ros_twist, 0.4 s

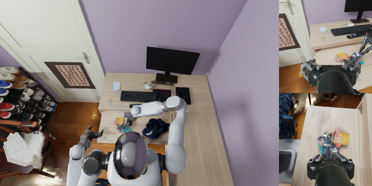R 376 110 89, -4 36 -93, 100 9 -1, 19. L 305 346 202, 80 -20 -57, -25 -97 -2, 102. Camera -100 -45 1422, 53 3 -85, 2 -100 -2

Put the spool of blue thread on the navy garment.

right_twist: {linear: {x: 0.031, y: -0.133, z: -0.002}, angular: {x: 0.00, y: -0.01, z: -0.10}}
right_gripper: {position: 0.000}
left_twist: {linear: {x: 0.000, y: 0.000, z: 0.000}, angular: {x: 0.00, y: 0.00, z: 0.00}}
left_gripper: {position: 0.102}
